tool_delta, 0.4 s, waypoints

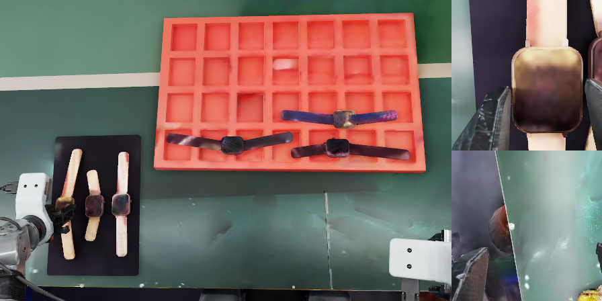R 239 665 -16, -7 100 -3, 12 3 99, 54. L -388 799 85, 2 92 40, 100 -2 1, 35. Camera 845, -9 97 24, 100 9 0

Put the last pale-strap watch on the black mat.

R500500500500500500501 L494491513503503498465
